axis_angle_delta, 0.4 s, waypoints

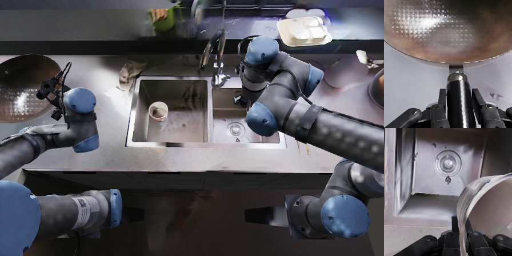R 390 -213 398, 1 -14 -99, 13 -98 14, 7. L 406 537 392, 33 68 -65, 90 -43 0, 33. Camera 1 3 1085, 40 1 -92, 0 -100 -1

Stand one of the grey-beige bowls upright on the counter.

right position: -0.6 -10.6 -1.3; rotation: 0.06 -0.07 -1.00 3.9; gripper: 0.0
left position: -0.1 0.1 0.0; rotation: 0.02 0.14 0.99 0.2; gripper: 0.0
